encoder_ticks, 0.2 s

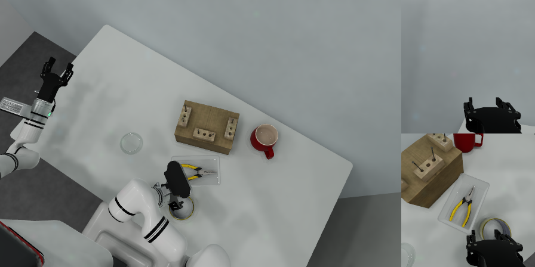R joints 41 114 -133 -101 27 106 109, 271 -131 84, 20 -14 -97, -57 -82 1, 52. L joints -16 -119 32 8 -142 -75 161, 453 421 176, 98 16 14, 16 -99 5, 62. Camera 258 -222 986, 25 13 -96, 49 -87 1
2519,3344,534,901,2353,3254,3284,52,1860,689,2416,2136,433,1198,3883,62

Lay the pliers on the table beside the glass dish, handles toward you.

2586,3332,569,970,2393,3249,3338,52,1860,689,2416,2136,433,1198,3883,62
